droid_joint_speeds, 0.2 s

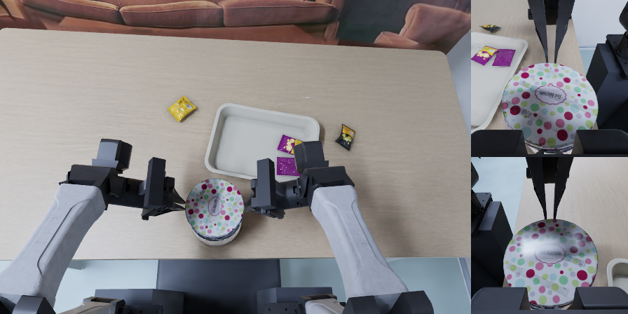R joints 5 82 55 -55 -57 -80, 240 -84 123, 1 84 -54, 100 -2 0, 11. L joints -5 83 56 -54 57 80, 245 77 123, 0 -84 -53, -100 1 -1, 12. Camera 51 -35 838, 41 -2 -91, -1 -100 2

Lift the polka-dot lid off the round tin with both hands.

[0.42, 0.45, 0.35, 0.09, -0.03, 0.04, 0.84, 0.45, -0.24, -0.28, -0.17, 0.04, 0.19, 0.84]
